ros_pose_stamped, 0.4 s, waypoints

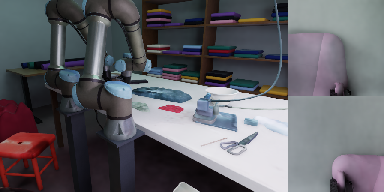R 363 184 19, -4 20 -98, -16 97 21, 10. L 378 370 22, 1 -21 -98, -5 98 -21, 9. Camera -490 -863 432, 69 67 -29, 70 -72 0
right_pose: {position: {x: 0.3631, y: 0.1844, z: 0.0193}, orientation: {x: 0.083, y: -0.991, z: -0.103, w: 0.009}}
right_gripper: {position: 0.0105}
left_pose: {position: {x: 0.3782, y: 0.3696, z: 0.0219}, orientation: {x: -0.025, y: 0.994, z: -0.107, w: 0.004}}
left_gripper: {position: 0.0094}

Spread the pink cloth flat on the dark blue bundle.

right_pose: {position: {x: 0.3630, y: 0.1844, z: 0.0191}, orientation: {x: 0.078, y: -0.991, z: -0.104, w: 0.008}}
right_gripper: {position: 0.0002}
left_pose: {position: {x: 0.3778, y: 0.3699, z: 0.0236}, orientation: {x: -0.024, y: 0.994, z: -0.106, w: 0.007}}
left_gripper: {position: 0.0000}
